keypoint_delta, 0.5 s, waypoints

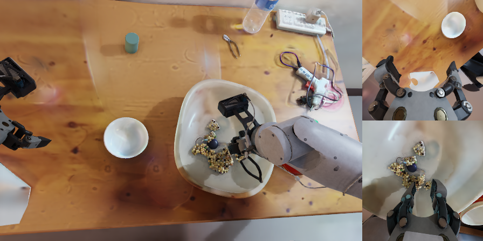R 299 812 253, -12 96 24, 91 1 42, 39. L -196 687 241, 37 82 44, 76 0 -65, 121. Camera 874, 17 92 35, 98 -18 0

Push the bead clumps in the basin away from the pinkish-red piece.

R479516499513505505532503476 L500500500500500500500500500
